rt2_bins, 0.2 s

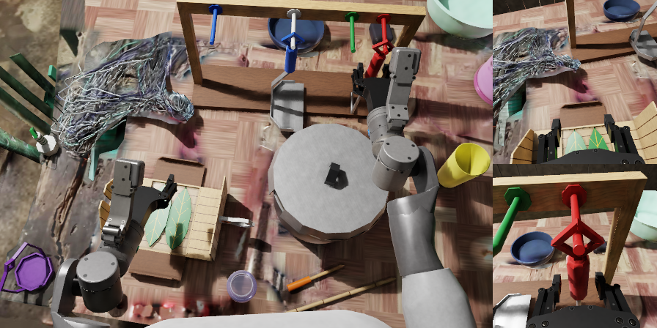R 607 -249 219, 94 -8 -34, -9 -100 0, 45. L 402 192 172, 83 -17 -53, -20 -98 0, 58. Camera 127 20 967, 35 -1 -94, -2 -100 0

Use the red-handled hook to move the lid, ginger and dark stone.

0 127 129 128 128 128 130 255 128 128 128 128 128 128 53
